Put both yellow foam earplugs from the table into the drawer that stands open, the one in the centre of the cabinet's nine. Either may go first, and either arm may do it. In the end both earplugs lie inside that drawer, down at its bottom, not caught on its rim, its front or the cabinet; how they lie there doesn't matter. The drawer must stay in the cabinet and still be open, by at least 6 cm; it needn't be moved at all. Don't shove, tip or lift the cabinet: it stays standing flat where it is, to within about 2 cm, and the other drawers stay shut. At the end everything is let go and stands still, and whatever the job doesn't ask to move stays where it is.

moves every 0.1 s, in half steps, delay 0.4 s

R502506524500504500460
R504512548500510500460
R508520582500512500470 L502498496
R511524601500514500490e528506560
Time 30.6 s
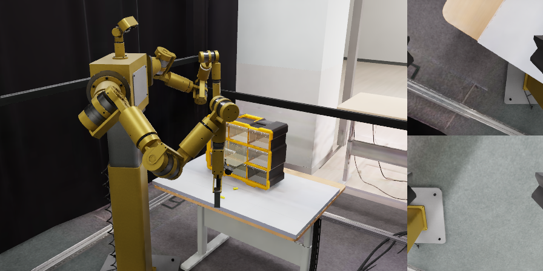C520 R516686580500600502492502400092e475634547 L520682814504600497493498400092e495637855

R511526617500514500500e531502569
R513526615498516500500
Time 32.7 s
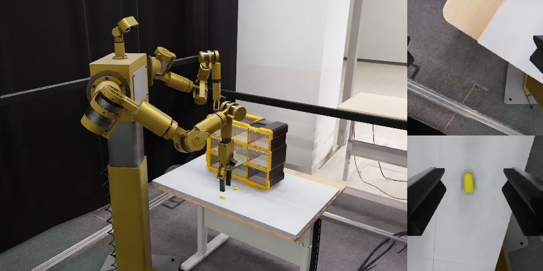C520 R527714662500600500454500411048e484638613 L520682814504600497493498400092e495637855

R492536501
R496518498
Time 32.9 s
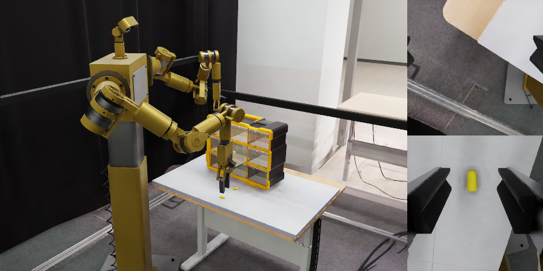C520 R526718664500600500456500410041e483639614 L520682814504600497493498400092e495637855

R496504498
hold
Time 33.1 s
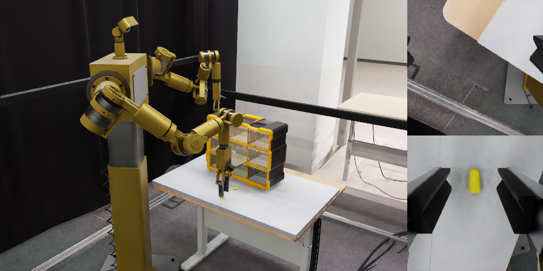C520 R525723665501600500456500410040e481641614 L520682814504600497493498400092e495637855

hold
R498502502502496502500
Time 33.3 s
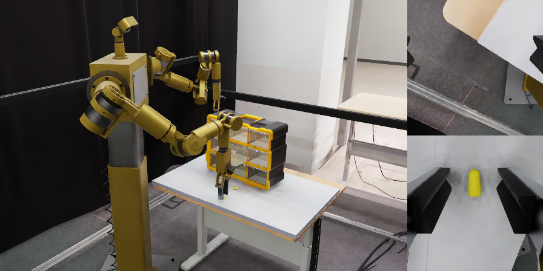C520 R524726665500600500456500410040e480642614 L520682814504600497493498400092e495637855

R496504504502494502500
R498504500500498502483
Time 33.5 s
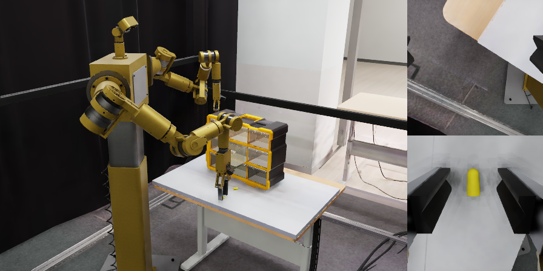C520 R524726665500600500456500410040e480643614 L520682814504600497493498400092e495637855

R500502500500498500483
R500500502500498500473
R498500502500498500484
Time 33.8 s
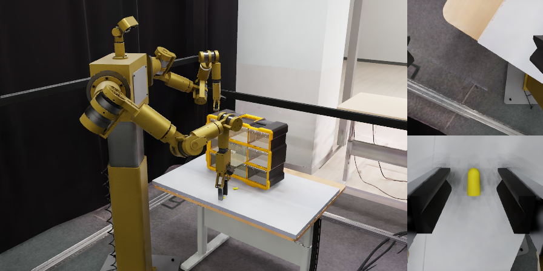C520 R524726665500600500458500409040e480643614 L520682814504600497493498400092e495637855

R498500500500500500493
hold
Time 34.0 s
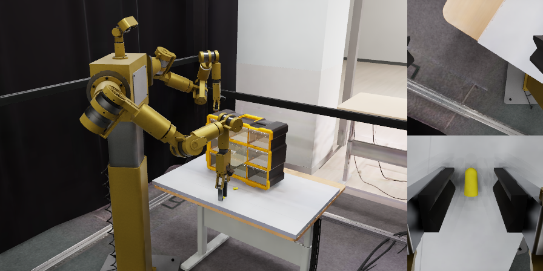C520 R524727665499600500458500409028e480643614 L520682814504600497493498400092e495637855

R500472500502494500500
R500444500502490498500
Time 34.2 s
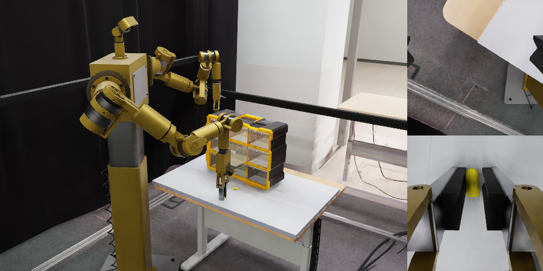C520 R524727665500600500459500409009e480643614 L520682814504600497493498400092e495637855

R505414506501480494500
R503392512501472492500
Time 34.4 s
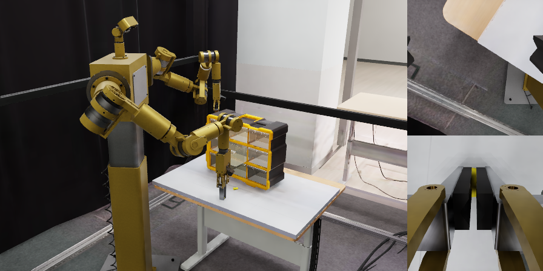C520 R524727665500600500459500409004e480643614 L520682814504600497493498400092e495637855

R504384522503462488500
R503384530503454486500
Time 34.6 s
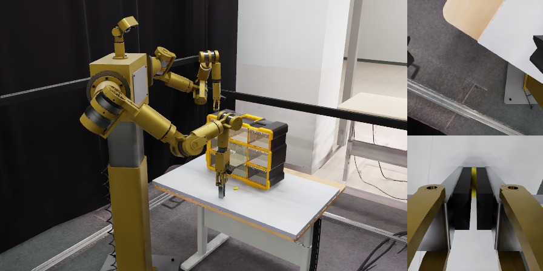C520 R523724665499600501461500408004e481642614 L520682814504600497493498400092e495637855

R501398534503454486500
R502410538504452484500
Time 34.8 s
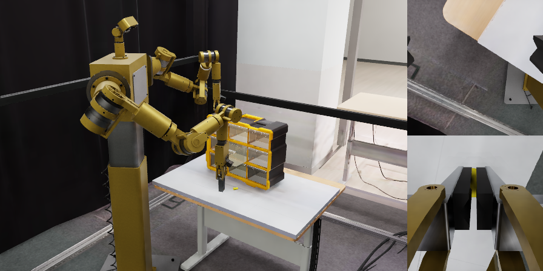C520 R522714666501600501469501405004e483639613 L520682814504600497493498400092e495637855

R498424540505452486500
R498432540503452486500
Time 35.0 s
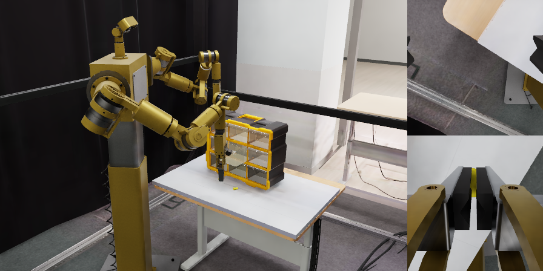C520 R522702668505600503485503401004e485635613 L520682814504600497493498400092e495637855

R500438544503452486500
R504442548503452486500
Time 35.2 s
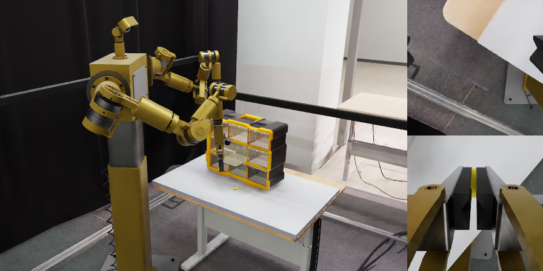C520 R522691672509599505503505400004e487630614 L520682814504600497493498400092e495637855

R513448557503452486500
R522452564503452488500
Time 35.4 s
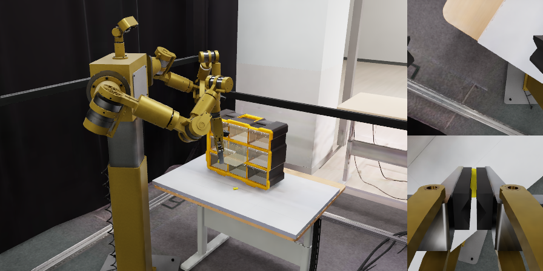C520 R521684676513599509522506403004e489626615 L520682814504600497493498400092e495637855

R535466573503458490500
R548478580503464490500
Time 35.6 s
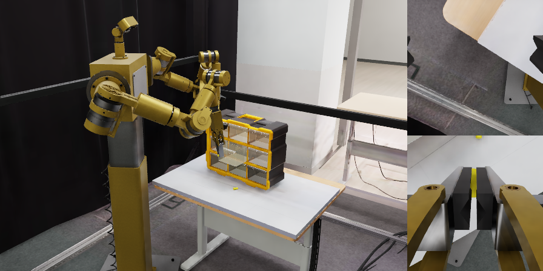C520 R521677681516598512541505409004e490622616 L520682814504600497493498400092e495637855

R540490565501476494500
R530500547502488496500
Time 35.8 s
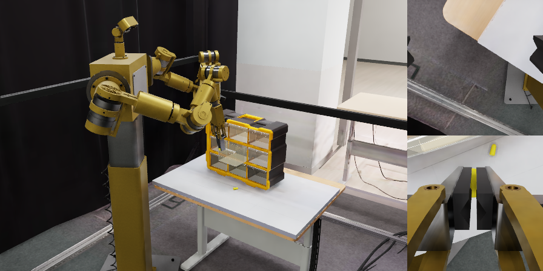C520 R523672688518597517558503418004e490618618 L520682814504600497493498400092e495637855

R514500525
R501500508
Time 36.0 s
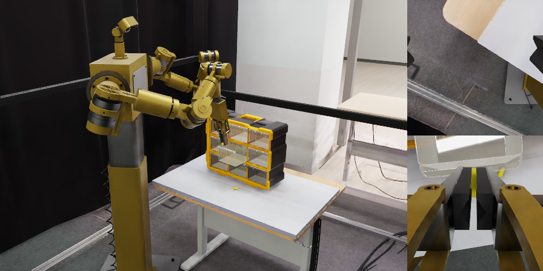C520 R527669696519596521570502429004e490614621 L520682814504600497493498400092e495637855

hold
hold
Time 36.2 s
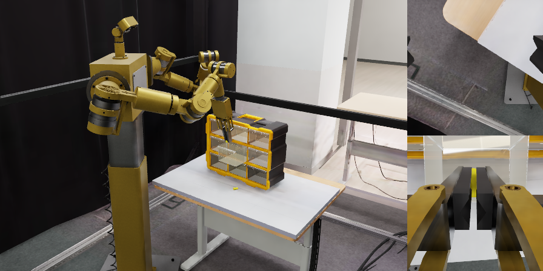C520 R531669702520595523576500434004e489610625 L520682814504600497493498400092e495637855

hold
hold
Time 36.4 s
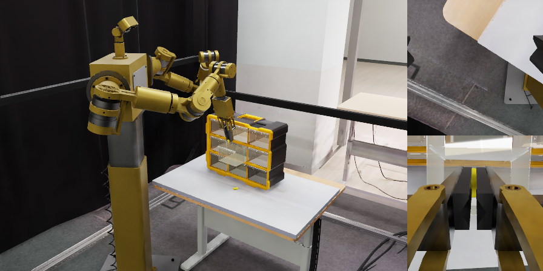C520 R532669704520595524576500435004e489609626 L520682814504600497493498400092e495637855

R502522502
R505544506
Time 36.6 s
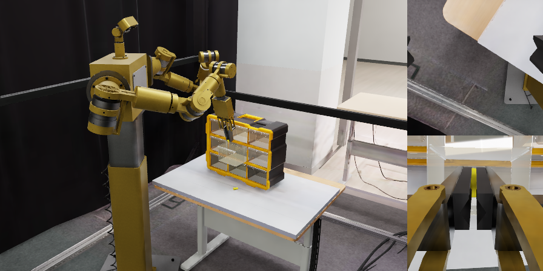C520 R532669704520595524576500435004e489609626 L520682814504600497493498400092e495637855

R503556508
R501560506
R501560506
R501560508
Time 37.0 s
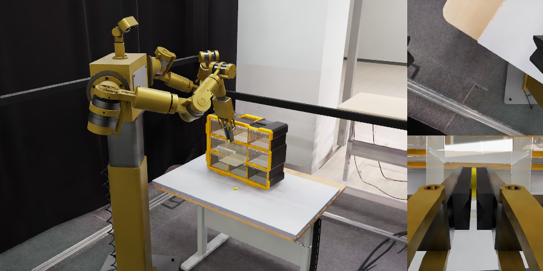C520 R533671705521595524576500435004e489610626 L520682814504600497493498400092e495637855

R499546506
R498534502
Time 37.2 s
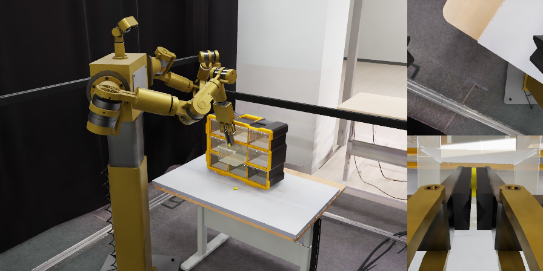C520 R534677706521595524576500435004e488613626 L520682814504600497493498400092e495637855

R498516502500500500518
R498506500500500500518
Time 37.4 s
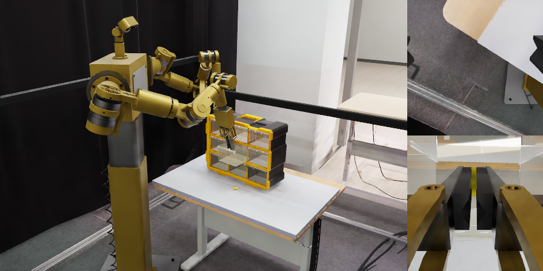C520 R535683707521595524576500435004e487617626 L520682814504600497493498400092e495637855

R500502500500500500512
Re504490498
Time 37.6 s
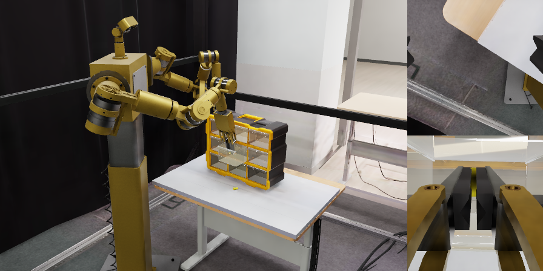C520 R535687707520595524576500435004e486619627 L520682814504600497493498400092e495637855

Re504490498
hold
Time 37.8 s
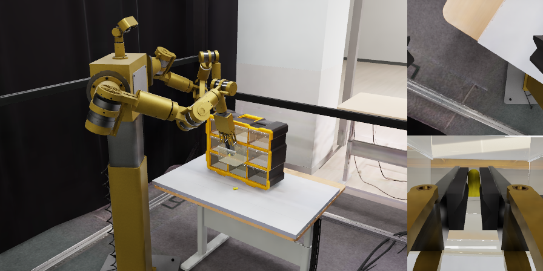C520 R534689707520595524576500435014e486619627 L520682814504600497493498400092e495637855

hold
hold
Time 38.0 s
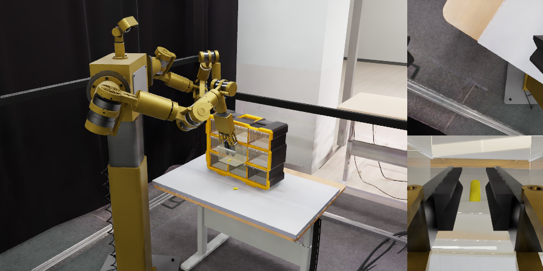C520 R534689708520595524577500436021e486619627 L520682814504600497493498400092e495637855

hold
R498470496
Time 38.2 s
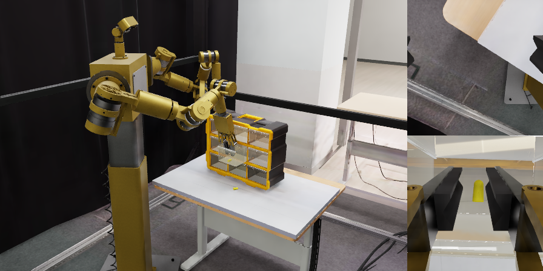C520 R534689708520595524577500436021e486619626 L520682814504600497493498400092e495637855

R495442494
R495418494
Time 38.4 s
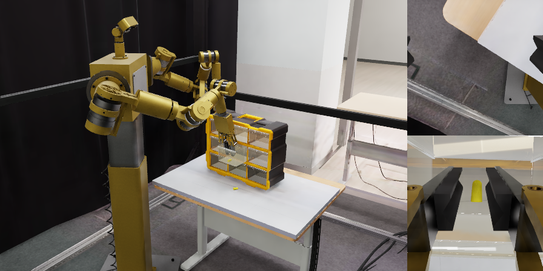C520 R534689708520595524577500436021e486619626 L520682814504600497493498400092e495637855

R493404491
R475418466503506494500
R454438440507510491500
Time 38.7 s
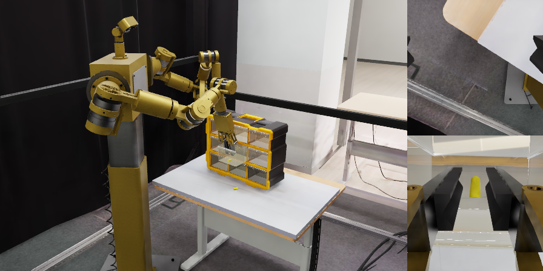C520 R533686706520595523577500436021e487617626 L520682814504600497493498400092e495637855

R448494418513512485500
R449540404516520482500
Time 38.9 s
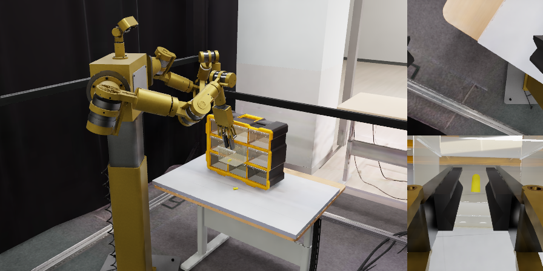C520 R532677705520595523577500436021e488613626 L520682814504600497493498400092e495637855

R470590416515518485520
R496618436514518483520
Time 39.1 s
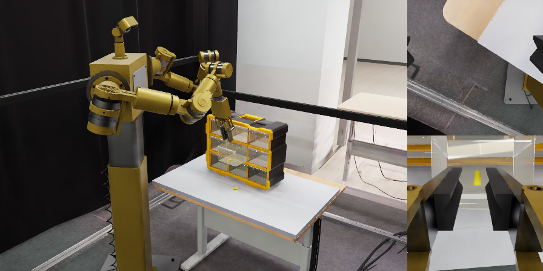C520 R528667702523594525574500433021e490613621 L520682814504600497493498400092e495637855

R503634445513518487512
R506638453513516489500
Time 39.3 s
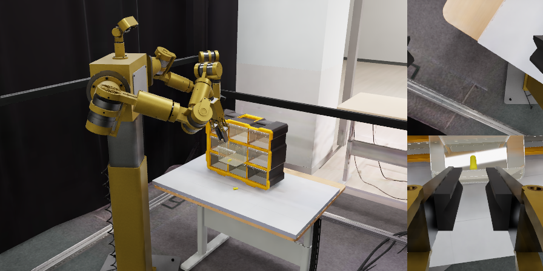C520 R523667693531591529569500428021e491621611 L520682814504600497493498400092e495637855

R511628465509516491500
R514616477505512493500e447550445
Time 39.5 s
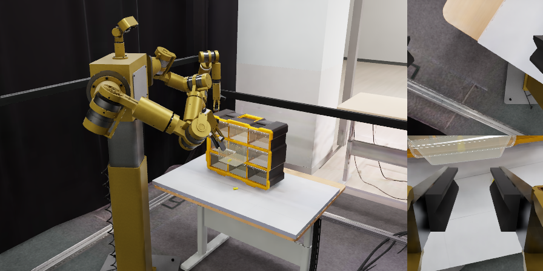C520 R521677686539586532564500423033e488633600 L520682814504600497493498400092e495637855

R520592494506508497500e467528467
R526576500502504498500
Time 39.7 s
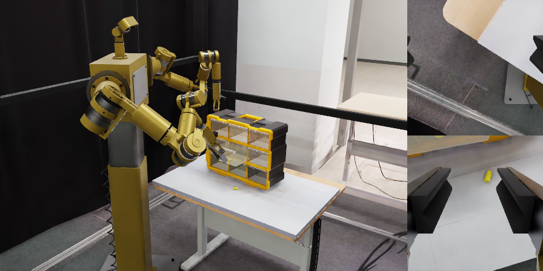C520 R524689682547581535559501419040e482644590 L520682814504600497493498400092e495637855

R531564511502504500500
R534558521502504500500
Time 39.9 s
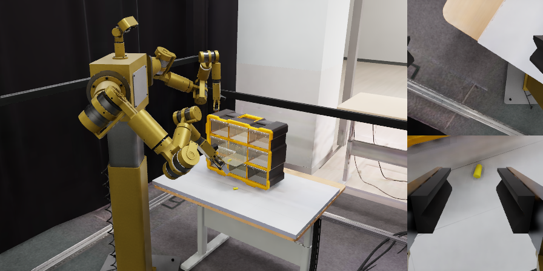C520 R526701680552578535554502416040e475652583 L520682814504600497493498400092e495637855

R539548529
R539544533
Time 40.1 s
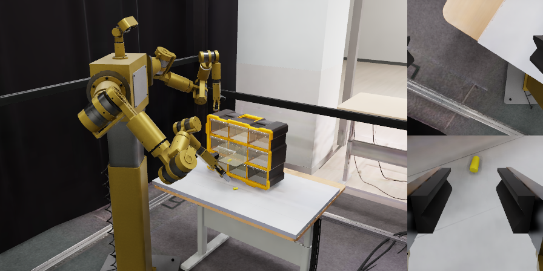C520 R529710679554576536552503415040e472655580 L520682814504600497493498400092e495637855

R535532529
R526524526
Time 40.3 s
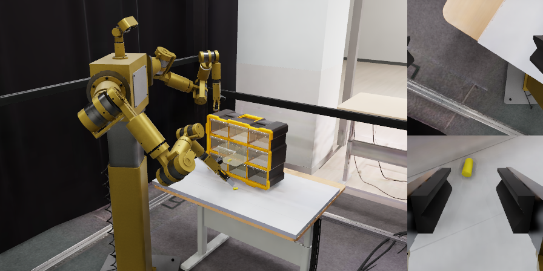C520 R533716681555575535550503414040e470657581 L520682814504600497493498400092e495637855

R513512515
R501504506
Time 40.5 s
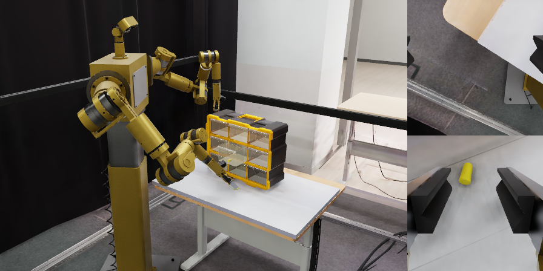C520 R537722684555575535550503414040e470658584 L520682814504600497493498400092e495637855

hold
hold
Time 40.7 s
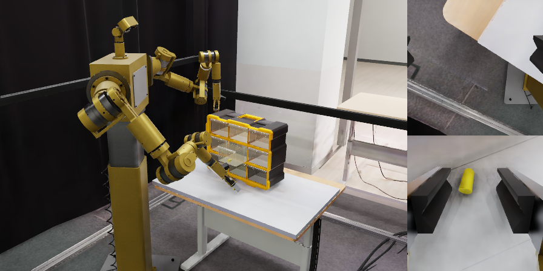C520 R541725686555576535550503414040e470658587 L520682814504600497493498400092e495637855

hold
R498500504504504498482
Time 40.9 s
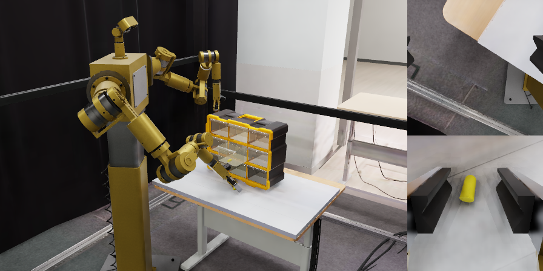C520 R542726687555576535550503414040e470658589 L520682814504600497493498400092e495637855

R499500508506510495482
R495502507502506498468
R495502507500500500480
